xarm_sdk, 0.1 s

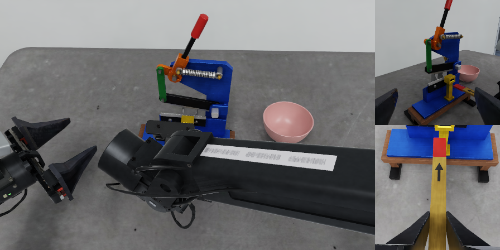R 289 9 123, 63 -5 -78, -9 -100 -1, 16. L 304 171 211, 68 -74 1, -74 -68 1, 80. Camera -39 -9 618, 67 0 -74, 0 -100 0
right.set_servo_cartesian([289.2, 8.6, 123.0, -179.2, -38.9, -5.8])
right.set_gripper_position(149)
left.set_servo_cartesian([304.3, 171.2, 211.2, 56.9, -89.4, 75.8])
left.set_gripper_position(760)

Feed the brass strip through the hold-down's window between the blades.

right.set_servo_cartesian([299.0, 3.8, 127.9, -180.3, -40.0, -5.5])
right.set_gripper_position(0)
left.set_servo_cartesian([304.4, 171.2, 211.4, 54.5, -89.4, 78.2])
left.set_gripper_position(763)
